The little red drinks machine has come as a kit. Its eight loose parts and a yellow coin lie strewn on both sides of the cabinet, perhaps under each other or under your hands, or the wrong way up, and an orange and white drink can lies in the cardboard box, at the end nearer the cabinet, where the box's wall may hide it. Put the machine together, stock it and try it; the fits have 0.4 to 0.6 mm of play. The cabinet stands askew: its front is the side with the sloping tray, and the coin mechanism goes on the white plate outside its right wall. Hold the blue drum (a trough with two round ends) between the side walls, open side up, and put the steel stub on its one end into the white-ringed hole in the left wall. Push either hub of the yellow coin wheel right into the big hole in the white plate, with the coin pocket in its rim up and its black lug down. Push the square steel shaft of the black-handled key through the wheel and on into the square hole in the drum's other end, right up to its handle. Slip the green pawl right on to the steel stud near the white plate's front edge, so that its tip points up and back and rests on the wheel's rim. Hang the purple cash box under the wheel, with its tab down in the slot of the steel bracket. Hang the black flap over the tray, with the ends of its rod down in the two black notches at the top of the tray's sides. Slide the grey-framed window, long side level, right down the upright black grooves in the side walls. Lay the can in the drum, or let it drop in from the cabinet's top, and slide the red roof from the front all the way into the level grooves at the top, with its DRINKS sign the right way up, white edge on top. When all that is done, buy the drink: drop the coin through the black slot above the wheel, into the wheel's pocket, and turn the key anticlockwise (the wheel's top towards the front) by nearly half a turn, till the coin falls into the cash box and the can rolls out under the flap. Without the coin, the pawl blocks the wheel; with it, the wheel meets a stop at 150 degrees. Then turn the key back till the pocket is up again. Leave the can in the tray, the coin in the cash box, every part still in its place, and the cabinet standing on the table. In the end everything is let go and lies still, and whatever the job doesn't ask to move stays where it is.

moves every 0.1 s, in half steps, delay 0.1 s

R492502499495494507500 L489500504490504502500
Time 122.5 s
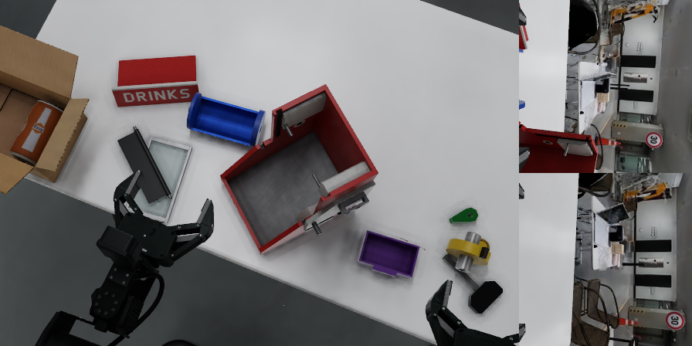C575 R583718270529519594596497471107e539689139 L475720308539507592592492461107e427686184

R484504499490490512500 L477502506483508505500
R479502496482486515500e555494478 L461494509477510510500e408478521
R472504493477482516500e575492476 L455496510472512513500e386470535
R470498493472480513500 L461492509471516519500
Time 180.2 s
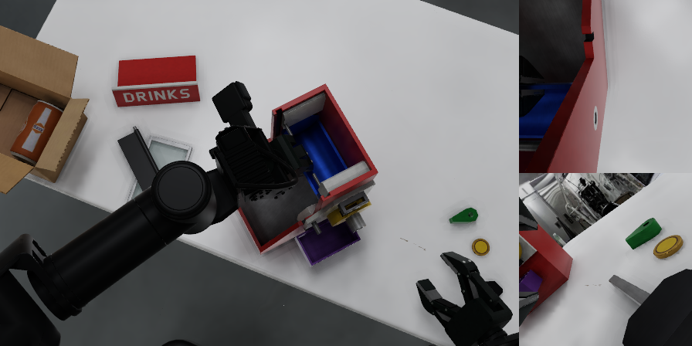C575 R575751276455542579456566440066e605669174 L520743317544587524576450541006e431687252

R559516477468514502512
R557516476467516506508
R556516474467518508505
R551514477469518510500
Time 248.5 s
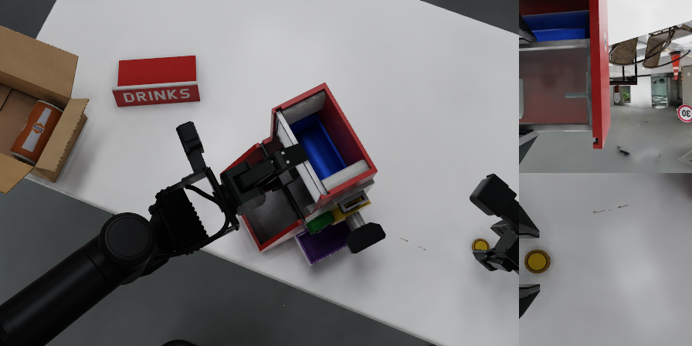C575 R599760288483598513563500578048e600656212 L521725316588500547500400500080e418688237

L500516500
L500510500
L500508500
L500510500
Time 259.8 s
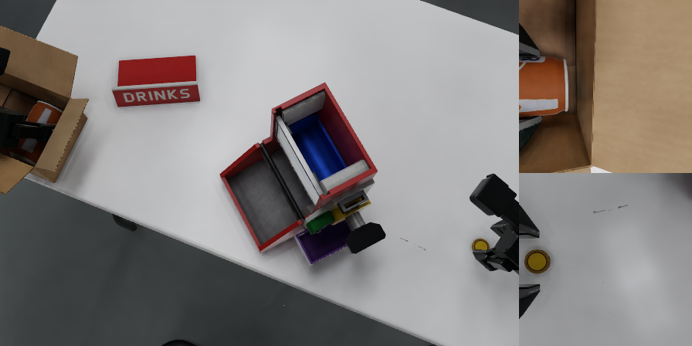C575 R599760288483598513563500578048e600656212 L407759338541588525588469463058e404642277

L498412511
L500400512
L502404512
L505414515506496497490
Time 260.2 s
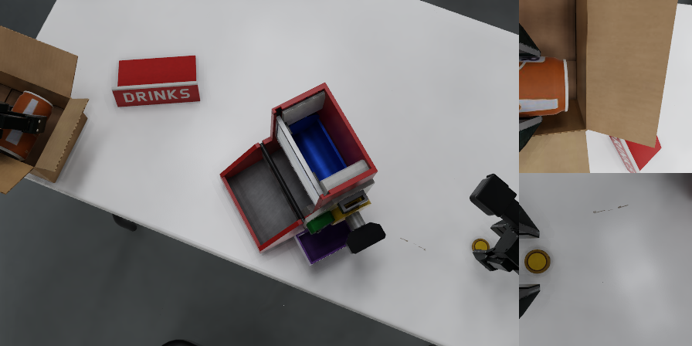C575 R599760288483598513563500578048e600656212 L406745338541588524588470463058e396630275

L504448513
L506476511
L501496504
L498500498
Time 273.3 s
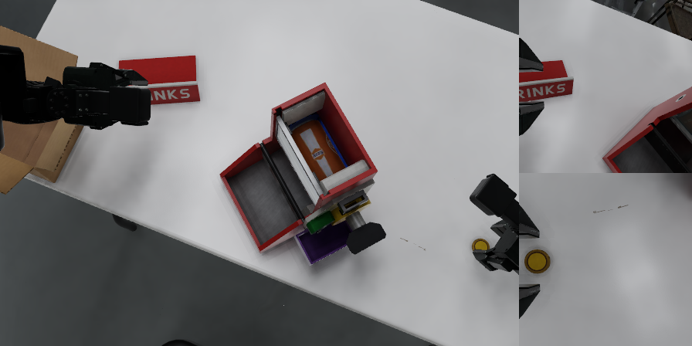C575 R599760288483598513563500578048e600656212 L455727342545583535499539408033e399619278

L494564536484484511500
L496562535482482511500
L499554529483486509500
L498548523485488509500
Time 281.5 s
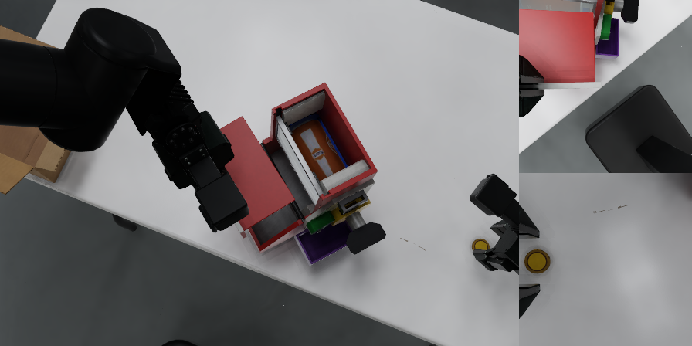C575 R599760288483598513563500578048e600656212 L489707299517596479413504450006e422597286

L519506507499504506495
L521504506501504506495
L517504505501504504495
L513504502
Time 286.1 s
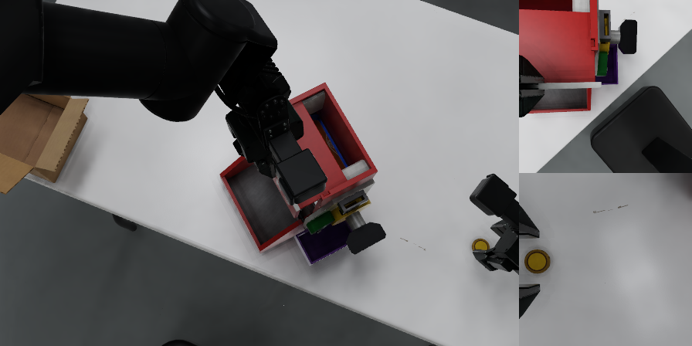C575 R599760288483598513563500578048e600656212 L508710308512597478412500453006e443603291

L527500513500500502494
L520500511
L516500509
L514500508
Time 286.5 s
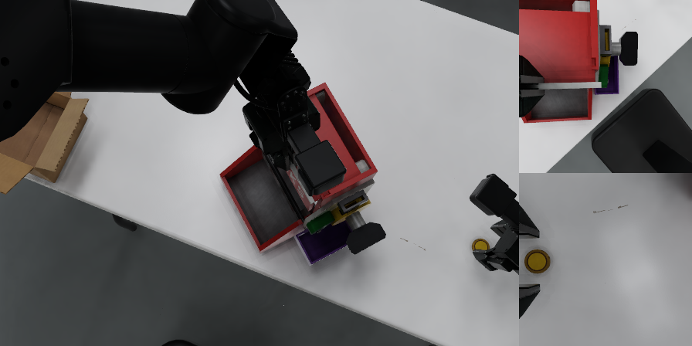C575 R599760288483598513563500578048e600656212 L512710310511597478412499453006e446604292

L513500506
L509500504
L509500504
L511500506
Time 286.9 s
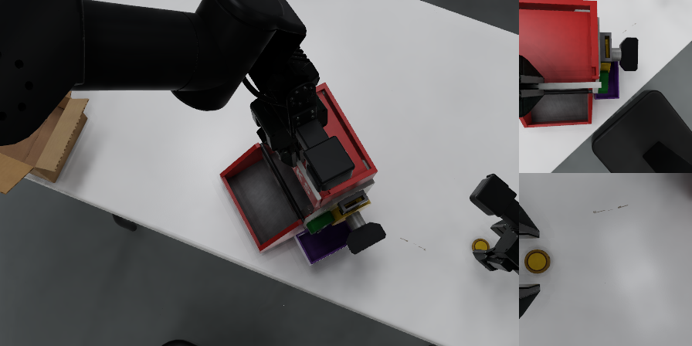C575 R599760288483598513563500578048e600656212 L515710312511597478412499453006e449605292

L509500504
L505500503
L502500502
L500500500
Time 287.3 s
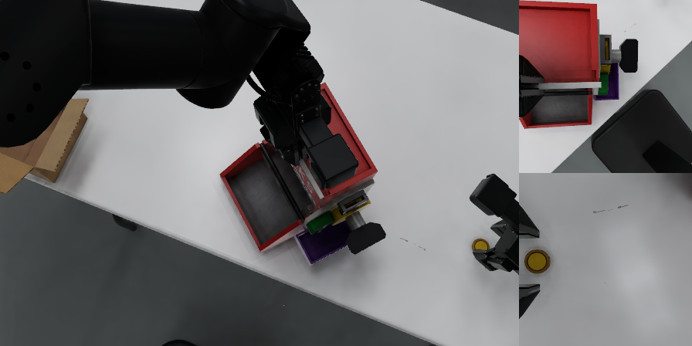C575 R599760288483598513563500578048e600656212 L515710312510597478412498453006e449606292

hold
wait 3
L500500500502500500514
L500500500502500500514
L500500500500500500512
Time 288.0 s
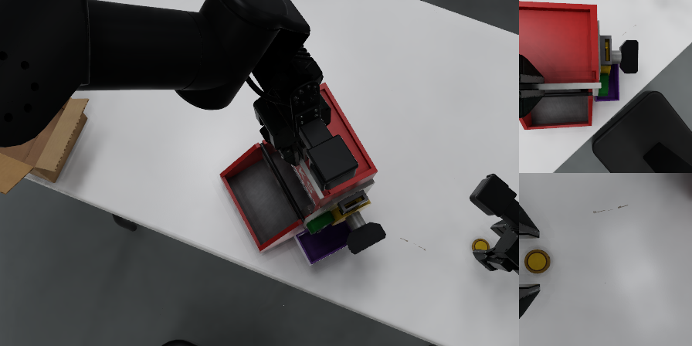C575 R599760288483598513563500578048e600656212 L516709312511597479412500453015e449605292

hold
hold
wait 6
R496520503 L496486503
R493540507 L495474507
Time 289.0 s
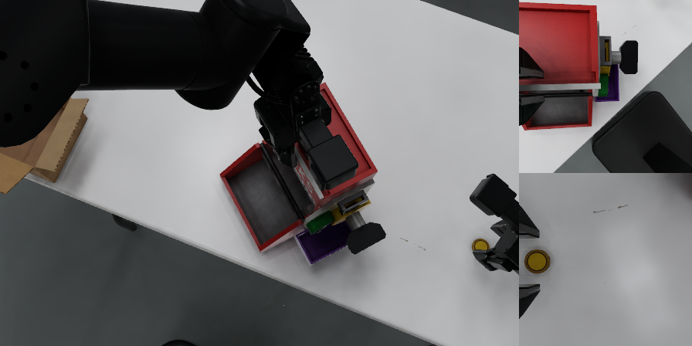C575 R599760288483598514563500578048e599657212 L515709312511597478412499453019e449605292

R489546504 L492460510501496496500
R492542501 L486456511501492494500
R496528499 L461462511500482490500
R497518496 L441470509500474486500
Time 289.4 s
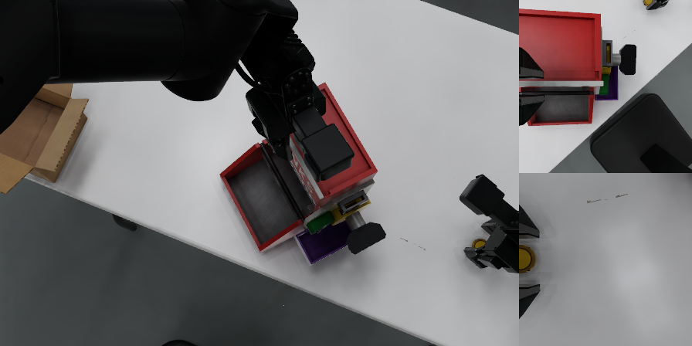C575 R597768290483598514563500578048e593661215 L513703313514597479414502449019e444601291

R500508498 L444480506500478490500
R498504500498500500487 L443486502501480492500
R498502500498500500487 L437490499500478490500
R498500500500500500491 L429494501498474490500
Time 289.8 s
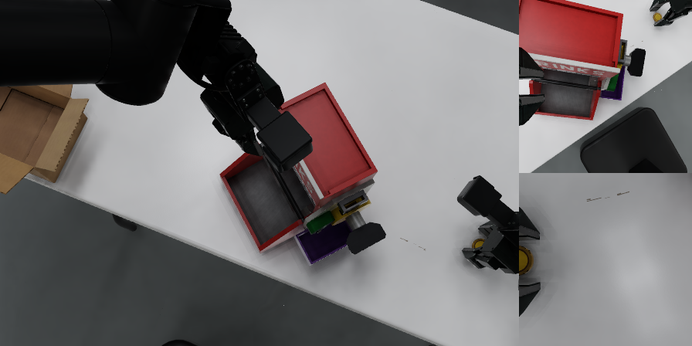C575 R597769290483598513563500578041e591662216 L502699313524595481423507437019e429598288

R502500498 L429496501498474490500
L429498501500474490500
L431500500501474492500
L433502500501472492500
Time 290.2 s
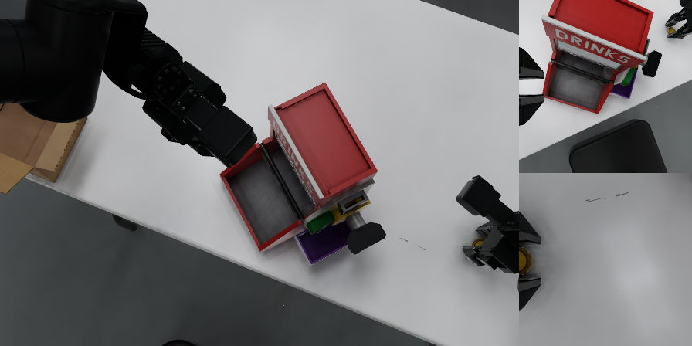C575 R597769290483598513563500578036e591662216 L485700313534593487438511422019e410599281

L431504500500472490500
L441504500499476492500e422536453
R500500500500500500484 L441506502499472492500e424546449
R498500500500500500484 L438510503500468490500
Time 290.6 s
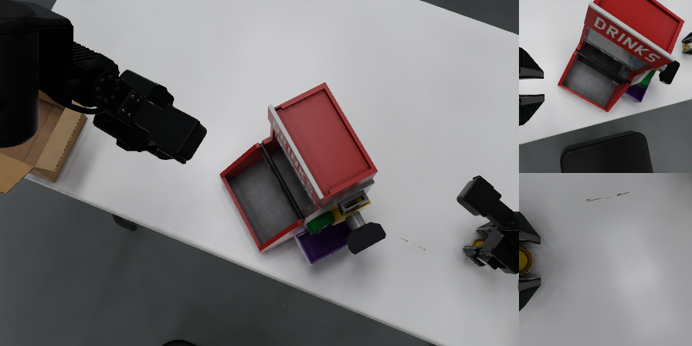C575 R597769290483598513563500578031e591662216 L472701313540592493454513412019e395605272

R498500500500500500489 L454510502500476490500
R500500500500500500491 L459510507496474491500
R500500500500500500491 L447518511496466491500
R498500500500500500491 L446528514492462489500
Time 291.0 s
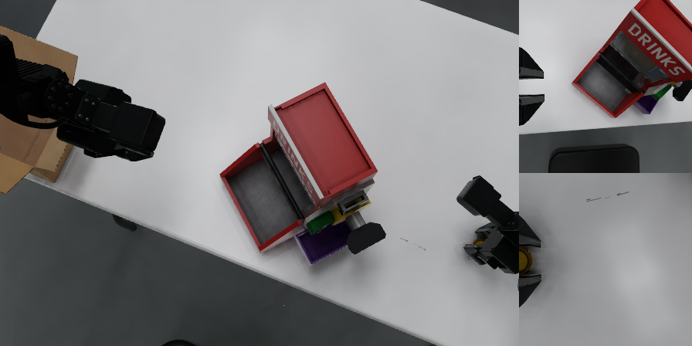C575 R597769290483598513563500578029e591662216 L461706314545589500474513404019e385613263

L455524520492464491500
L469514520497478496500
R500492500 L474518515494482499500
R500486500 L477520516491478497500
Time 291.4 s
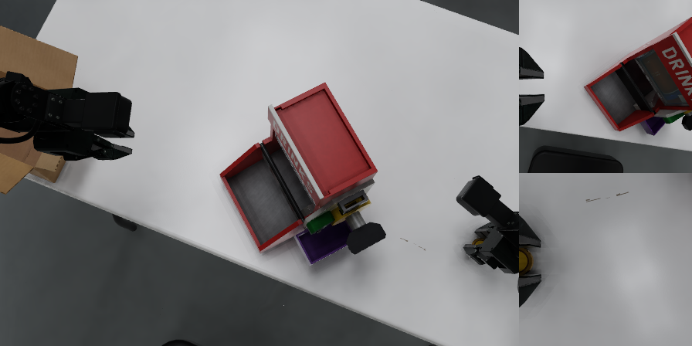C575 R596769289483598513563501578029e592662216 L454710316548587504493508401019e382615259

R503482504 L476524514491478497500
R503486504 L483516509496488499500
R503482504 L489512506496492499500
R500478502 L493508505496492499500
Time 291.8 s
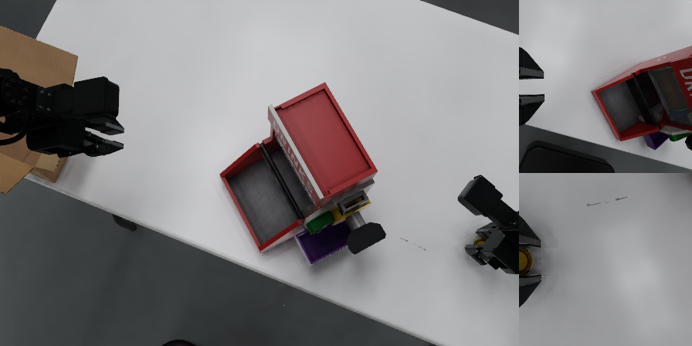C575 R597767289483598513563501578029e594661215 L450713318549587505503504400019e381618259

R501478504 L493508505498492498500
R501480504 L495506505498494498500
R503482504 L493508505498494498500
R503482506 L495508505498494498500
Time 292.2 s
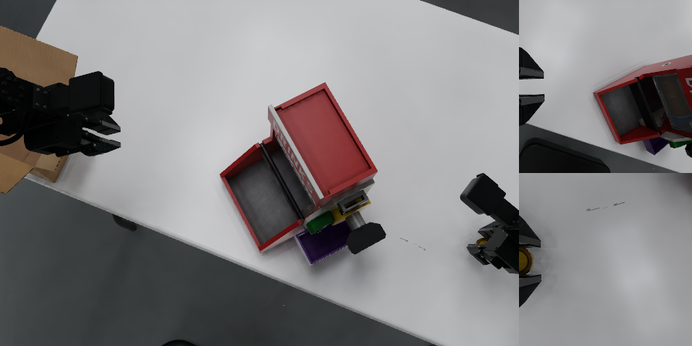C575 R597763289483598513563501578029e597659214 L449715319549587505508501400019e381619259

R503482504 L495506505498494500500
R501488504 L498504502
R501494504
R500496502
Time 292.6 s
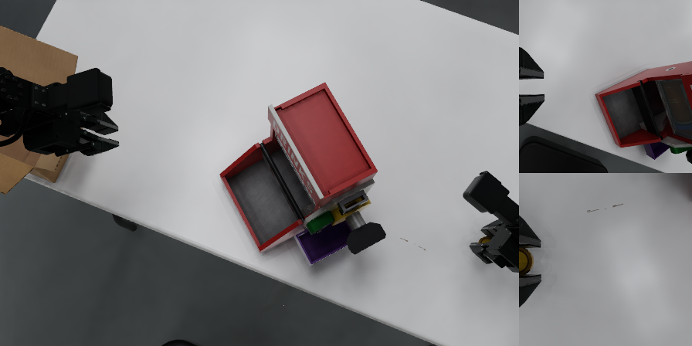C575 R597761289483598513563500578029e598657213 L448715319549587505511500401019e381621258

R500496502
R501496504
hold
hold
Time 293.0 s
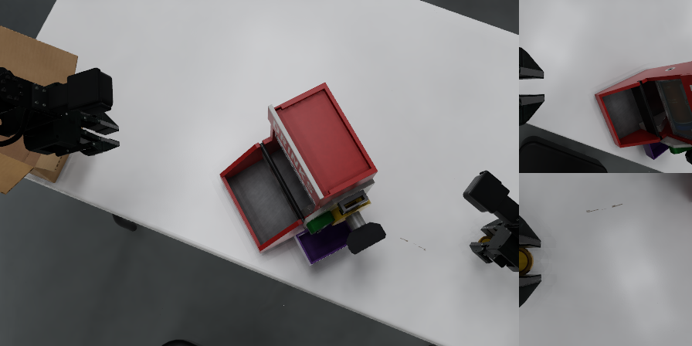C575 R597761289484598513563500578029e598657213 L448715319549587505511500401019e381621258

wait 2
R494490501505500507490
R488482502511502516490
R484474501518502523490
R478470500523502526490
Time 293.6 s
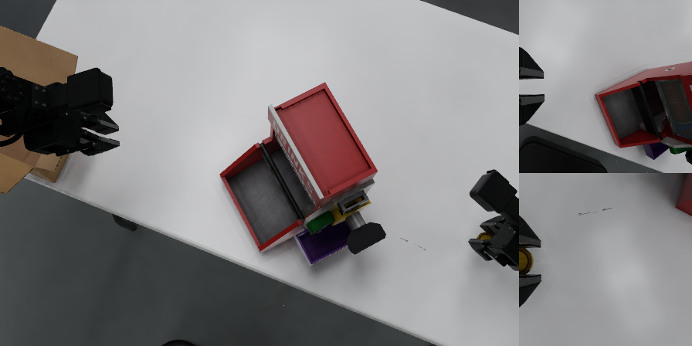C575 R595758291476595519563501577029e601657210 L448715319549587505511500401019e381621258

R469466499525502526490
R465464498525500526490
R457464498527500528490
R457464498527500528490
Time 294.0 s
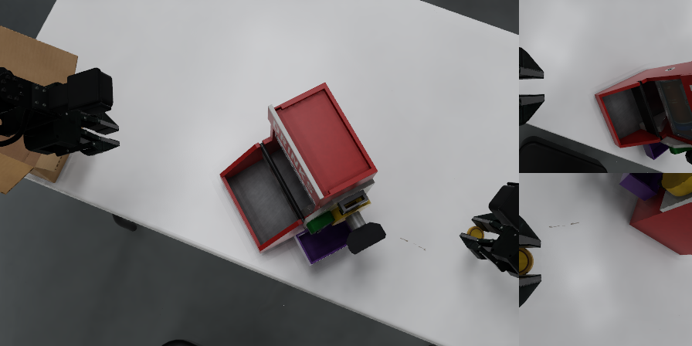C575 R587748292457582538564498577029e607658199 L448715319549587505511500401019e381621258

R452464492527500526490
R450462495527502526490
R446462493527502526490
R446462493527504526490
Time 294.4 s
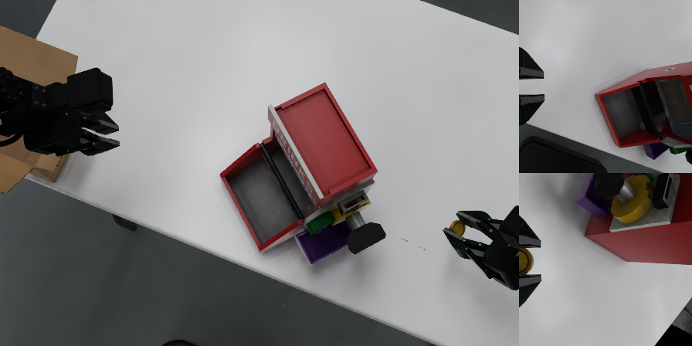C575 R577739293443563554565494576029e608660190 L448715319549587505511500401019e381621258

R444462492527504526490
R444462492527504526490
R443462490527506526490e483534464
R443462490527508526490e480538467
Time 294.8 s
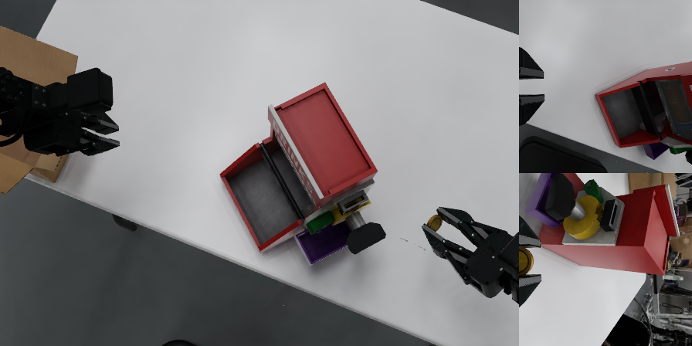C575 R568731293437542565569491572029e607664185 L448715319549587505511500401019e381621258

R439462491525508526490
R439460491525510526490
R440458493525512528490
R439462491525512528490
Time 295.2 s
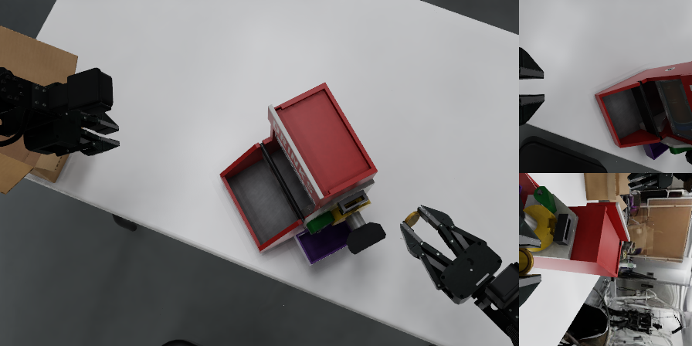C575 R557722292437517576575490565029e602671181 L448715319549587505511500401019e381621258

R442466494523512526490
R444470496523514524490
R449476501521518525490
R456486504514518524490
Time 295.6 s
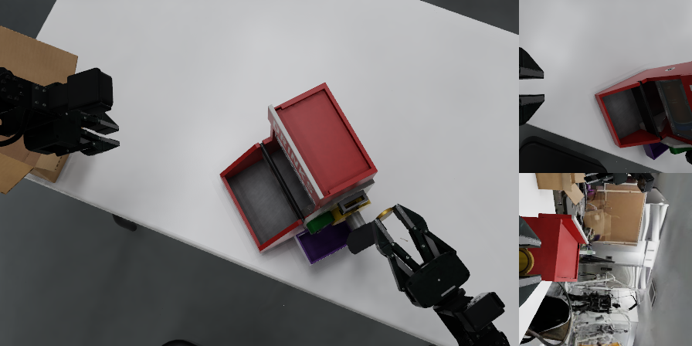C575 R545713292446489583584494554029e593680180 L448715319549587505511500401019e381621258

R472494501507512517490
R481504507504506509490
R488510514503504504490
R484510515503504504490
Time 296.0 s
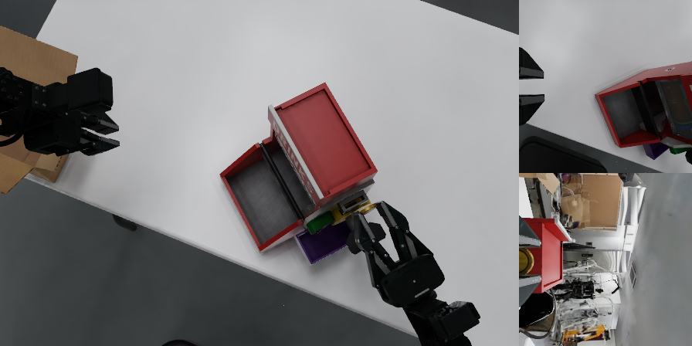C575 R540713294452481586587499549029e586685181 L448715319549587505511500401019e381621258

R488506510e472516505
R491504506
R497508507
R495510507
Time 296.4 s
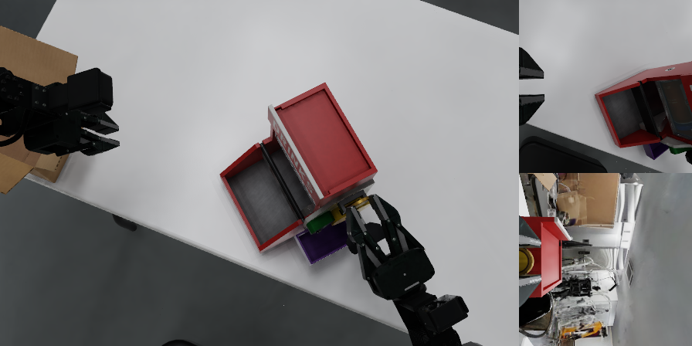C575 R539714296453480586588500548029e582687183 L448715319549587505511500401019e381621258

R492508510
R494504511
R497502507
hold
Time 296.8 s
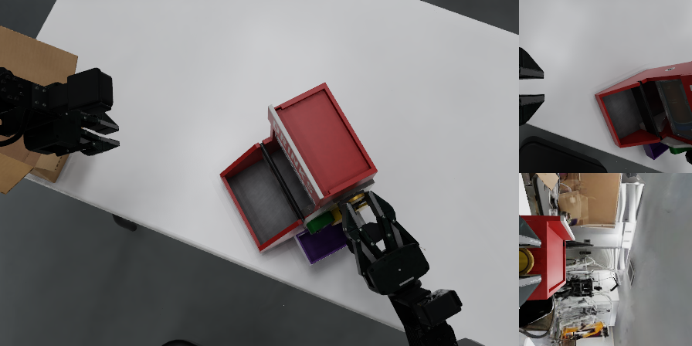C575 R538716298453480586588500548029e579688185 L448715319549587505511500401019e381621258

hold
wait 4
R502504498500502502490
R504510497
R502512498
